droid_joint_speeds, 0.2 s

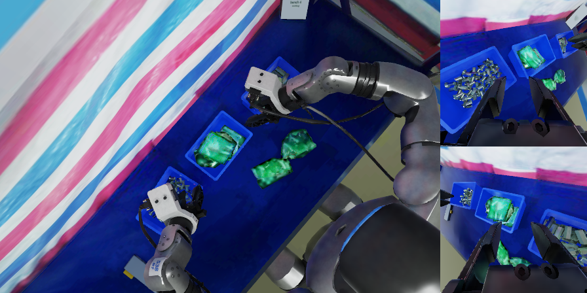R joints -59 -59 45 3 105 50 -9, 316 -89 104, 35 55 -76, 41 -82 -41, 48. L joints -40 52 0 -2 -91 85 16, 292 131 106, 37 -56 -75, -38 -82 43, 37. Camera 236 95 890, 10 -10 -99, -72 -70 0

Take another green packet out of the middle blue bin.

[-0.40, 0.65, 0.23, 0.23, 0.11, 0.07, -0.69, 0.24, 0.00, 0.00, 0.00, 0.00, 0.00, 0.00, 0.00, 0.56]
